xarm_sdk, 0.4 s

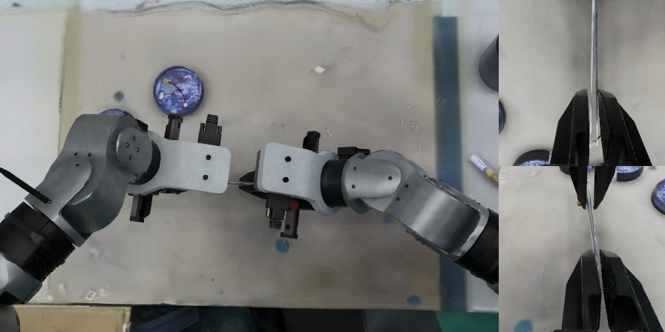R 233 -3 49, 35 80 -49, 90 -43 -6, 4. L 262 65 37, -14 -17 -98, -90 44 6, 6. Camera 140 -54 713, 17 6 -98, -33 -94 -12
right.set_servo_cartesian([233.5, -2.6, 48.6, -173.4, -60.2, 58.8])
right.set_gripper_position(38)
left.set_servo_cartesian([262.4, 65.3, 37.4, 176.8, -12.2, -115.3])
left.set_gripper_position(66)

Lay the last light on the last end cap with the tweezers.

right.set_servo_cartesian([232.4, -2.5, 49.7, -172.8, -60.1, 58.3])
right.set_gripper_position(0)
left.set_servo_cartesian([263.1, 65.6, 39.8, 176.3, -12.6, -114.6])
left.set_gripper_position(21)
